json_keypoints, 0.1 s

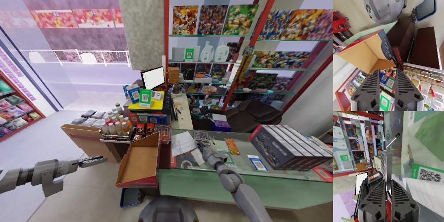R 535 -249 75, 91 16 -38, -39 6 -92, 19. L 343 400 192, 56 -60 -57, 41 80 -43, 58. Base. Camera 62 23 743, 81 0 -58, 0 -100 1
{"right": {"points": [426.0, -267.8, 120.7, 543.1, -249.8, 93.0, 527.6, -247.5, 57.0]}, "left": {"points": [275.4, 471.7, 260.6, 358.8, 431.4, 174.9, 326.8, 368.9, 208.6]}, "base": [0.0, 0.0, 0.000]}

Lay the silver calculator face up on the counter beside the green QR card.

{"right": {"points": [417.9, -276.1, 120.9, 531.1, -256.1, 85.0, 523.3, -255.0, 66.6]}, "left": {"points": [275.3, 471.7, 260.6, 359.0, 432.3, 174.3, 326.2, 368.0, 208.9]}}
